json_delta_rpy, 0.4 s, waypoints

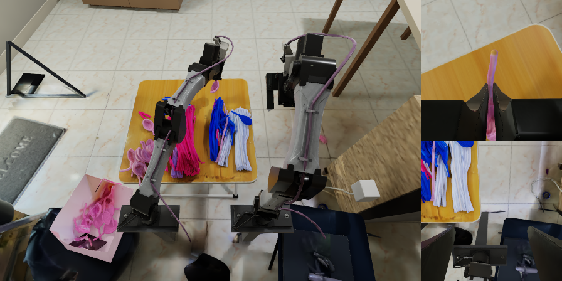R 273 -254 325, 49 0 -87, 1 -100 1, 87. L 626 -51 127, 76 -30 -57, -39 -92 -5, 5. Camera -187 -39 914, 50 2 -87, 0 -100 -2

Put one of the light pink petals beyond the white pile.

{"right": {"position": {"x": 0.1, "y": 0.0, "z": 0.1}}, "left": {"position": {"x": 1.1, "y": -3.6, "z": -47.5}, "rotation": {"roll": 1.3, "pitch": 2.5, "yaw": -1.7}, "grip": 0.01}}
